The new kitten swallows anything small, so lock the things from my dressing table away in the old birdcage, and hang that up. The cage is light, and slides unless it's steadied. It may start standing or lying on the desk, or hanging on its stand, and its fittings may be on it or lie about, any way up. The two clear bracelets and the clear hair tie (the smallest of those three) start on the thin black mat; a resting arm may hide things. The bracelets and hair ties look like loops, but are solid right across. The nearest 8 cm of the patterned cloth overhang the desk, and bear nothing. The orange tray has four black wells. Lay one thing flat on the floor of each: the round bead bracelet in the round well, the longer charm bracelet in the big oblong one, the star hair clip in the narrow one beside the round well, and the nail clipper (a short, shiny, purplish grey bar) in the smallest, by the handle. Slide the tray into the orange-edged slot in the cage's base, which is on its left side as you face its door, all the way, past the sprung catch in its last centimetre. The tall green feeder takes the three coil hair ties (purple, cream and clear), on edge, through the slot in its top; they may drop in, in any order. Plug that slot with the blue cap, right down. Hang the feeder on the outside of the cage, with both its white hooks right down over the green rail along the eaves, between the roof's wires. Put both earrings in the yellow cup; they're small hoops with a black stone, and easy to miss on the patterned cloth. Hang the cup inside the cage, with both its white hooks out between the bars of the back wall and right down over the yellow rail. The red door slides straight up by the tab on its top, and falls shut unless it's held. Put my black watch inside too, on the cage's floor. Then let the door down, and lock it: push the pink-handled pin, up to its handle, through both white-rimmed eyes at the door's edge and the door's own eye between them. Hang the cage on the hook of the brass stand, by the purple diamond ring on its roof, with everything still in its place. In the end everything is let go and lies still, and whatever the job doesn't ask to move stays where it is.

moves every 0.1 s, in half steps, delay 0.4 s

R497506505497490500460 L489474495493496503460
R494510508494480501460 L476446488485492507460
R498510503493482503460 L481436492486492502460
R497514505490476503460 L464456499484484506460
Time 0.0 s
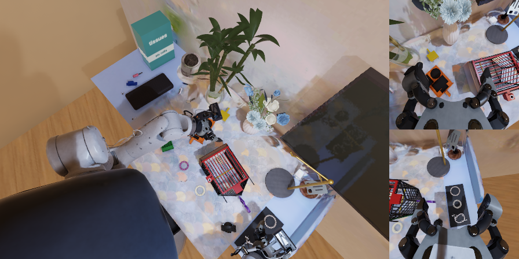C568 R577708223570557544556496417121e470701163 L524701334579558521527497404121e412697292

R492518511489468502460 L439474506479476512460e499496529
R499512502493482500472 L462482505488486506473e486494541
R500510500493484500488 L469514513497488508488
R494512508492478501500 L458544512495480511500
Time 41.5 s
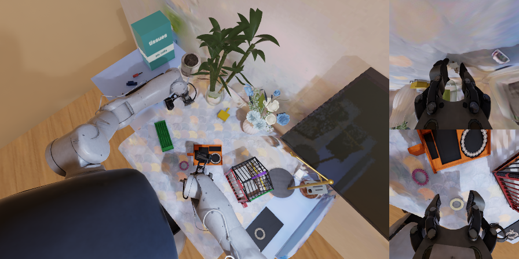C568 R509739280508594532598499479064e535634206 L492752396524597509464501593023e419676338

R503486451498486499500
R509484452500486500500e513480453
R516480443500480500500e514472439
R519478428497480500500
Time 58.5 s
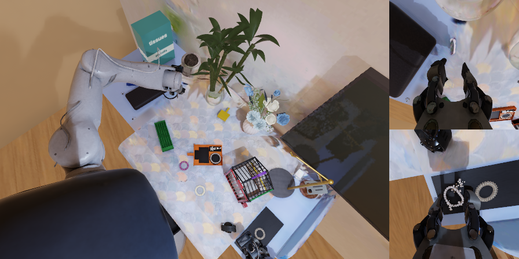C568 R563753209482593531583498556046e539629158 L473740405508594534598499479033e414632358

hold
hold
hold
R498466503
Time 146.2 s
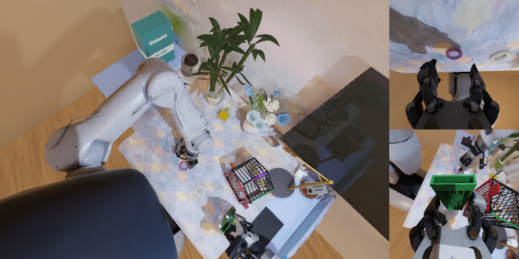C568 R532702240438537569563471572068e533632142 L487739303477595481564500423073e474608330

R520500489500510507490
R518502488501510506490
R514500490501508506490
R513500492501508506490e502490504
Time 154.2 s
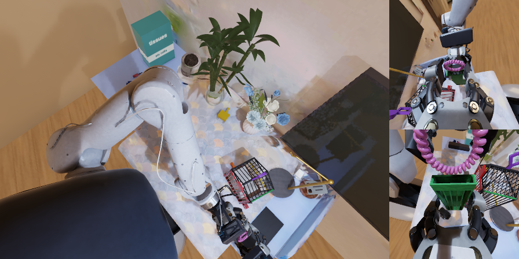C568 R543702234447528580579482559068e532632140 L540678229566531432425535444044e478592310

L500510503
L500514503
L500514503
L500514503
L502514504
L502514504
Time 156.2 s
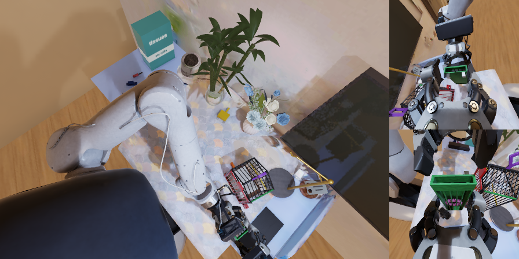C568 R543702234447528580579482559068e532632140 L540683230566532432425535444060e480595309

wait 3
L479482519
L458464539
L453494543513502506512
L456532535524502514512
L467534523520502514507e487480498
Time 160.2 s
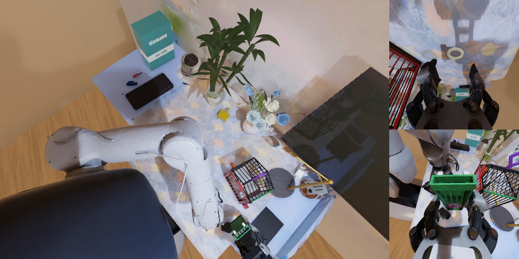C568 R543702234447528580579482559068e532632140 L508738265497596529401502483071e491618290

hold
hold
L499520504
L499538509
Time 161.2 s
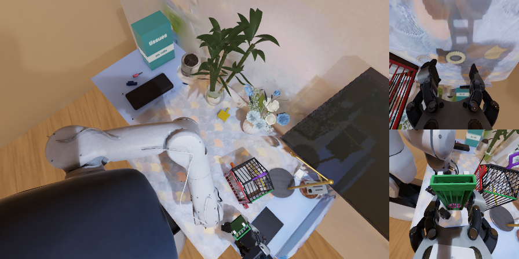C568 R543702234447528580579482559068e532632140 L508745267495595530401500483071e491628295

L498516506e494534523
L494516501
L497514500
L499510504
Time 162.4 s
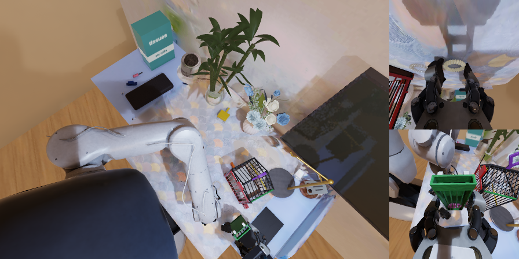C568 R543702234447528580579482559068e532632140 L507752268495595530401501483045e489637301

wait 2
L502468497497500498490
L503436495495500497490
L518434485484498489490
L524450476472498480490e484466565
L526450474469498478490e477472572
L522444469468498480490
L526436470468498480490
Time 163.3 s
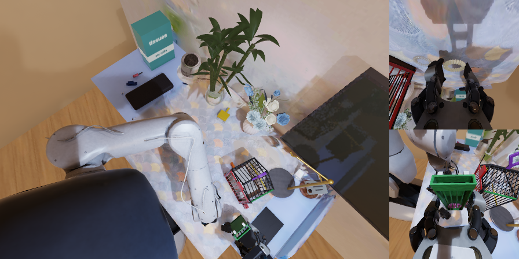C568 R543702234447528580579482559068e532632140 L508744267497596526402502483045e489633305

L525430471468498480490
L525424471469498478490
L525420471469498478490e458486563
L526416470469498478490e455494561
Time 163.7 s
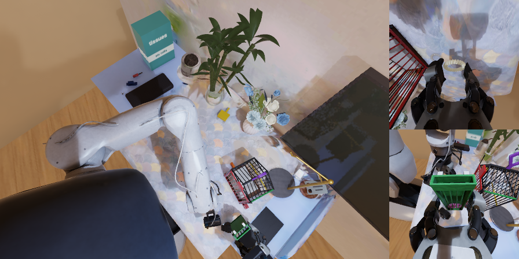C568 R543702234447528580579482559068e532632140 L513732261513599501403513479044e484626319

L526414467466496479490
L526412467468496480490
L527410468469496478490
L529408466469498478490
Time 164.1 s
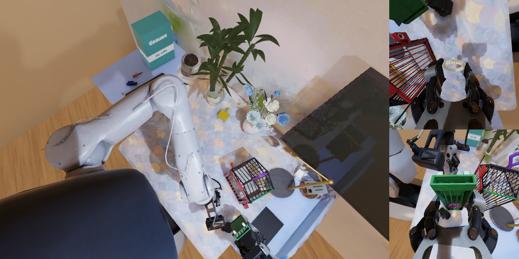C568 R543702234447528580579482559068e532632140 L518717255529594479406523474044e476621331

L529410466468498480490e464514534
L531414466469496478490e469524527
L529420462468496480490
L530428460468498480490
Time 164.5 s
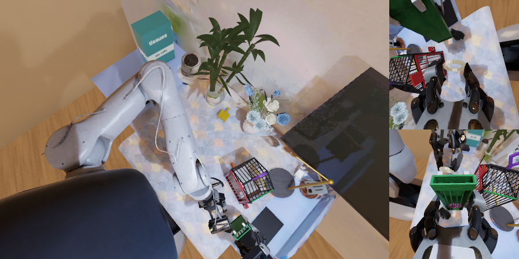C568 R543702234447528580579482559068e532632140 L522701249541583462410529467044e469620339

L534434462469496478490
L531456463472496480490
L526474467476498486490
L520486472481498489490e505540493
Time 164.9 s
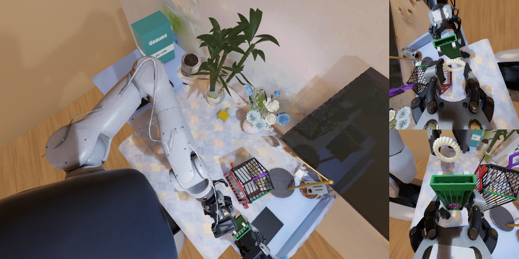C568 R543702234447528580579482559068e532632140 L530683241555562444417534457044e464624343

L513492485489498492490e502530497
L510502485491500496490
L513506485492500494490
L512508486493498495490
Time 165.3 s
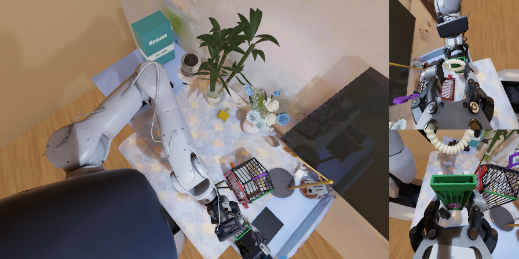C568 R543702234447528580579482559068e532632140 L535676235562546436422536449044e464629343

L508510489495498497490
L507510490495500497490
L507510490494500498490
L509510491494498498490
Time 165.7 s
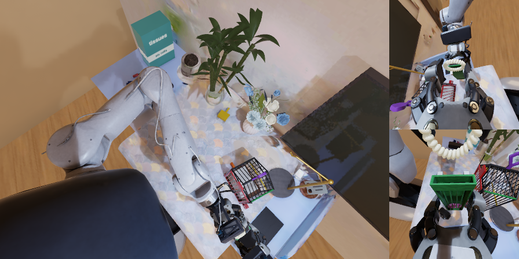C568 R543702234447528580579482559068e532632140 L538676232565538434424536446044e465634342

L506508492495500497490
L501506496
L500504497
hold
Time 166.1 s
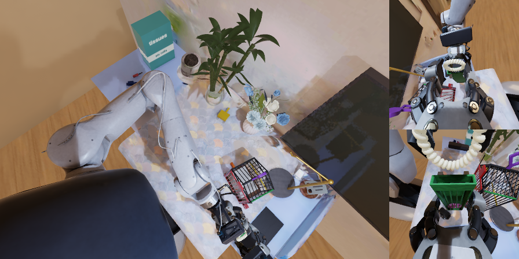C568 R543702234447528580579482559068e532632140 L539678230566533433425536444044e466637341

hold
hold
hold
L502508501
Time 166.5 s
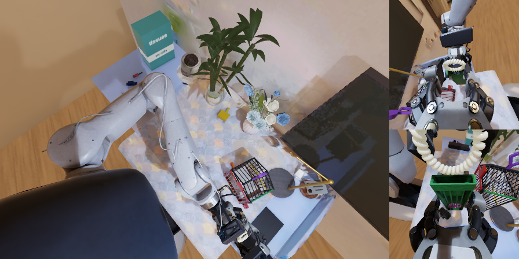C568 R543702234447528580579482559068e532632140 L540678230566532432425536444044e466638340

L502512504
L502516504
L502514504
L500516503
L502514501
L500510500
hold
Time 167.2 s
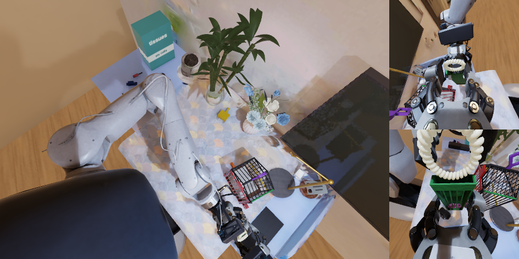C568 R543702234447528580579482559068e532632140 L540681230566532432425536444044e466639340

hold
hold
hold
hold
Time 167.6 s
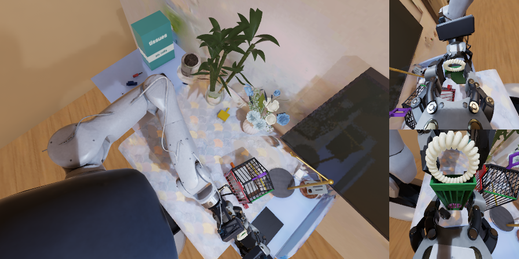C568 R543702234447528580579482559068e532632140 L540682230566532432425536444044e466640340

L500500500500500500517
L500500500500500500517
L500500500500500500512
hold
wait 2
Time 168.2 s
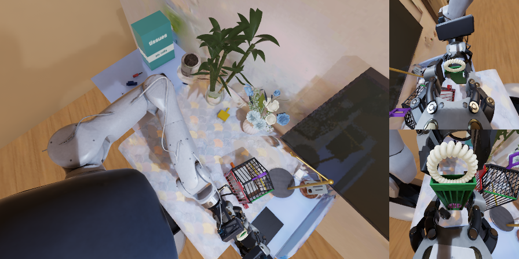C568 R543702234447528580579482559068e532632140 L540683230566532432425536444053e466640340

hold
hold
hold
hold
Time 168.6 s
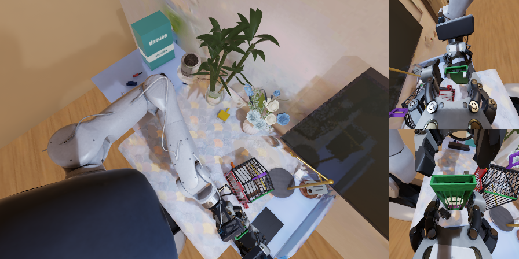C568 R543702234447528580579482559068e532632140 L540683230566532432425536444059e465639341

hold
L479482519
L459464537502500501500
L464492548515506506513
L476526549528510510513
L487546550534510511508
L489550541534510511500
L494550540533510509500e503486500
L494550537534512511500e505490496
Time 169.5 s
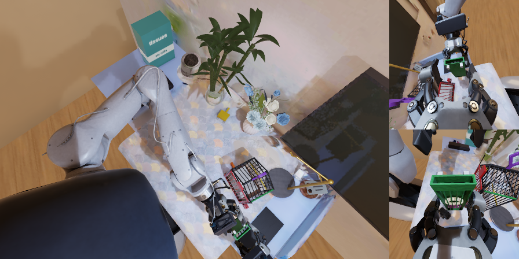C568 R543702234447528580579482559068e532632140 L533681237562539432422537450068e460635345

L496548537534510511500
L498544535533510509500
L493548534532512510500
L495548535534510511500
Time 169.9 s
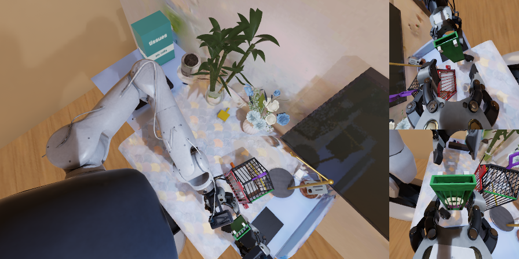C568 R543702234447528580579482559068e532632140 L530692245552560440415540467072e460629346

L495548535535510510500
L494548533534512511500
L495548531534512511500
L498548530535510510500e532504469
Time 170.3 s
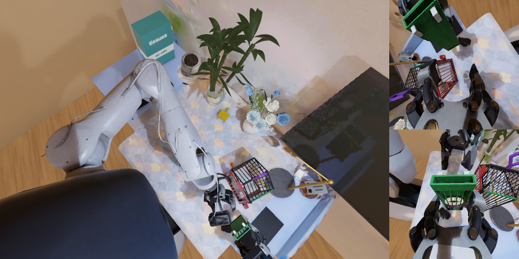C568 R543702234447528580579482559068e532632140 L529703253541579455409539486072e465626342

L497548529534512511500e534510465
L496548527532512510500
L498550528534510511500
L496550527534510511500
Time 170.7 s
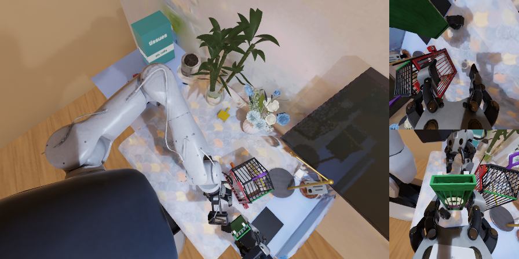C568 R543702234447528580579482559068e532632140 L528712259532590471406533501072e471624337

L499550526534512511500
L496550524534512511500
L498530513520506507500
L500526510517506504500e514520473
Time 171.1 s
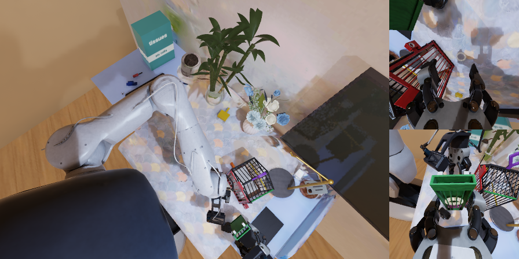C568 R543702234447528580579482559068e532632140 L527723264521598494404522518072e479625327

L502530514520506507500
L499532509517506507500
L500520507512504504500
L499516509512502504500
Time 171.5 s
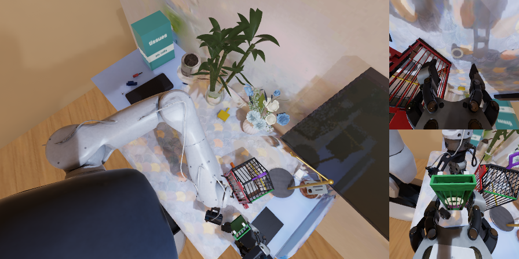C568 R543702234447528580579482559068e532632140 L527729267516598509404513526072e484627319

L500516507510502502500
L501516506509502501500
L501514506509504504500
L501512506509504504500
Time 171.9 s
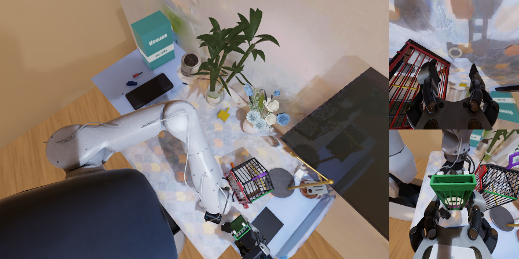C568 R543702234447528580579482559068e532632140 L527735269513597519405506531072e486631313

L501512506509502501500
L499508504
L499504502
hold
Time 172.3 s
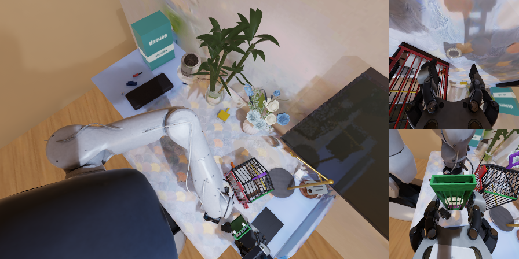C568 R543702234447528580579482559068e532632140 L527738270511596526406502534072e488633309

hold
hold
hold
L504520505
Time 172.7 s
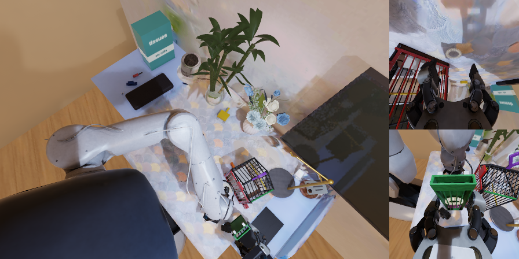C568 R543702234447528580579482559068e532632140 L527739270511595528406501534072e488635307

L506536509
L503528507
L501524506
L504526505
L501526508
L502514504
L500512503
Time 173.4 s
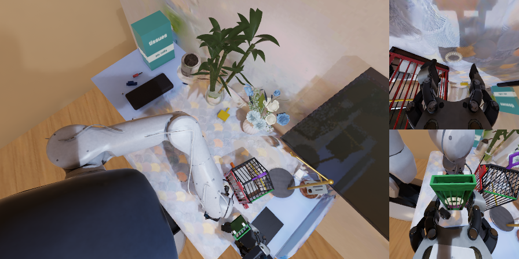C568 R543702234447528580579482559068e532632140 L528744272511595528406501534072e488638306

L500512503
L500514503
L502514504
L502514504
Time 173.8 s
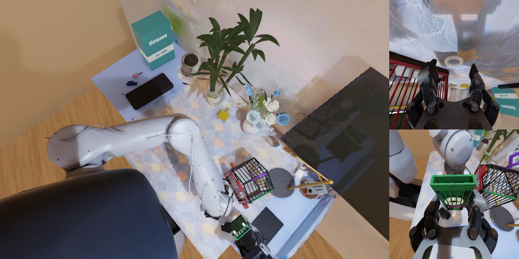C568 R543702234447528580579482559068e532632140 L528748273511595529406501534072e488640306

L502514504
L502508501499500502460
L500502500499500502460
L498500499500500500470
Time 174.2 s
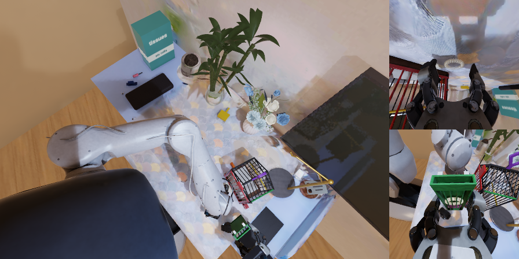C568 R543702234447528580579482559068e532632140 L529751274511595529406501534072e487642306

L498498499500500500488
L500496500500500500488
L501498498500500500488
hold
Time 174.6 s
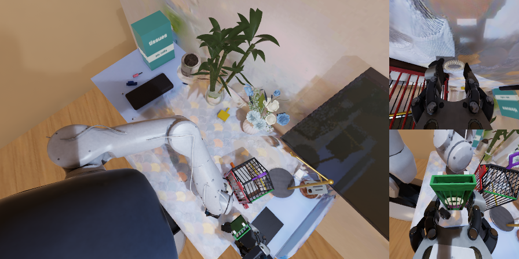C568 R543702234447528580579482559068e532632140 L529752274511595528406500534043e487642305

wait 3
L500466497498500499490
L499432494496498499490
L499412477483494493490
L492406463471492489490
L488406458466492489490
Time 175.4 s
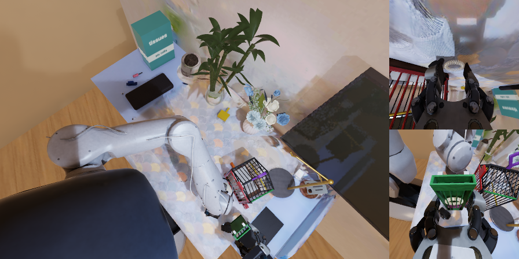C568 R543702234447528580579482559068e532632140 L528750274510595529406500534043e487640307

L494408459465490488490e464470575
L497412459465490488490e459482572
L499414460465488488490
L499414460465488488490
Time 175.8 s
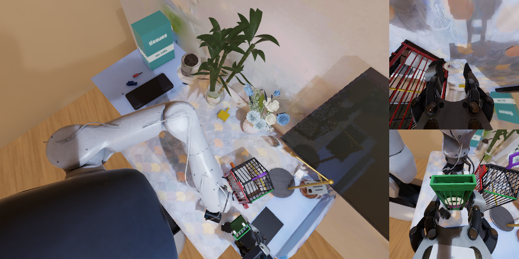C568 R543702234447528580579482559068e532632140 L526732268514598512405510528043e484630317

L502414462465488488490
L505418465465490488490
L507422466466488489490
L509426467466488489490e464516538
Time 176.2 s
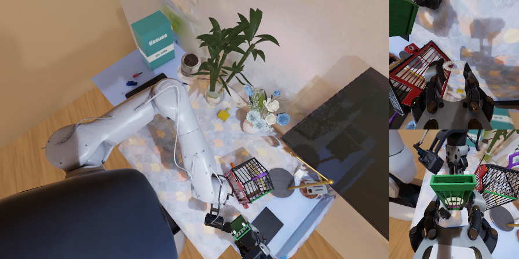C568 R543702234447528580579482559068e532632140 L525714260522597489404524516043e477626330

L511426464465488488490e463522535
L512434465464486489490
L514438466466488489490
L516444467466488489490
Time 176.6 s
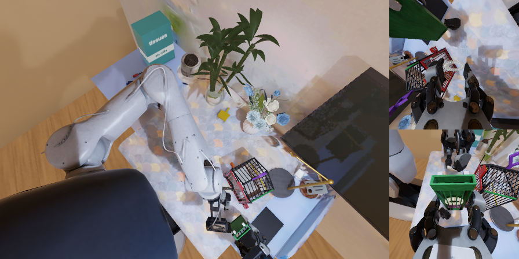C568 R543702234447528580579482559068e532632140 L526699253532589468406534501043e469624338

L517446465466488489490
L519454467466488489490
L520458468466488489490e485542507
L520468468466486489490e489550502
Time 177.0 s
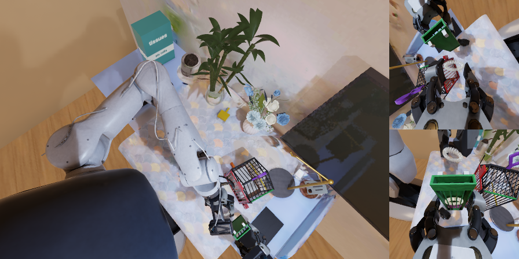C568 R543702234447528580579482559068e532632140 L529686246542576451410539483043e464629343

L522474464466486489490
L510488478482494495490
L511494481485494494490
L519492477480492491490
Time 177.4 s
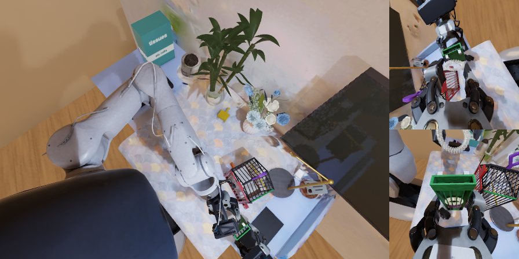C568 R543702234447528580579482559068e532632140 L532679240552561440415541467043e461634345

L514498476480492493490
L508502486488494496490
L505504489491498499490
L508504489491498499490
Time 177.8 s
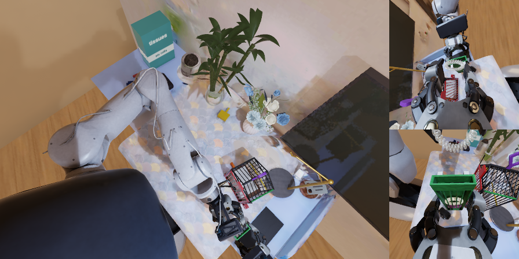C568 R543702234447528580579482559068e532632140 L536676235561545434421540454043e461641344

L511506491492496497490
L508506489492496497490
L508506489492496497490
L508506489491496496490
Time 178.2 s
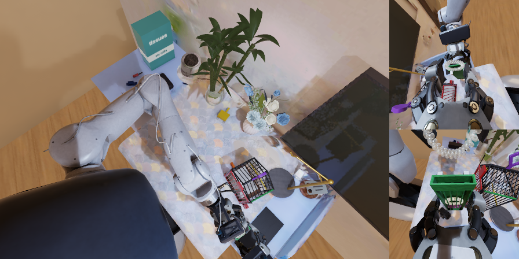C568 R543702234447528580579482559068e532632140 L538676232563539433423537449042e461645342

L505504493494498498490e496520495
L500504500
hold
hold
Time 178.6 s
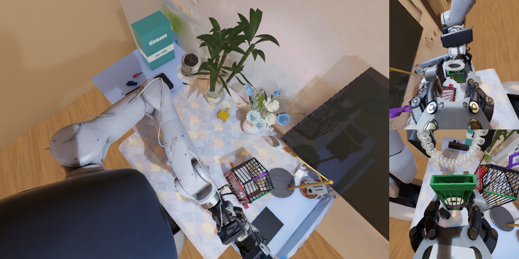C568 R543702234447528580579482559068e532632140 L540677230566532433426536444042e462648340

hold
hold
hold
hold
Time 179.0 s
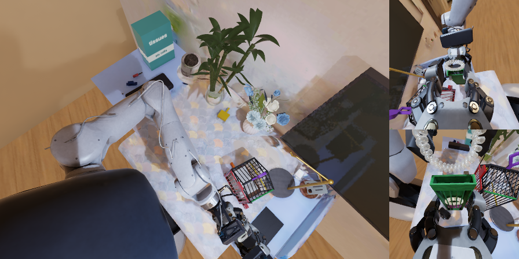C568 R543702234447528580579482559068e532632140 L540678230566532432425535444042e461650340

hold
L500508500
L502514501
L500520503
L499514502
L499514502
L500516503
L500520503
L500514500
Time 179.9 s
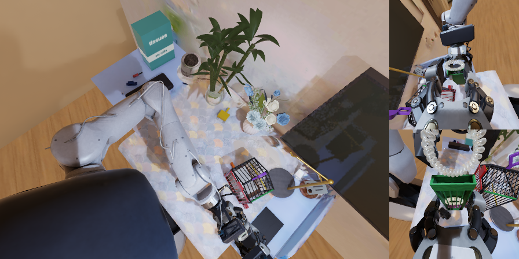C568 R543702234447528580579482559068e532632140 L540679230567532432426536444042e461651340

L498508499
L498504499
L497504498
L498504499
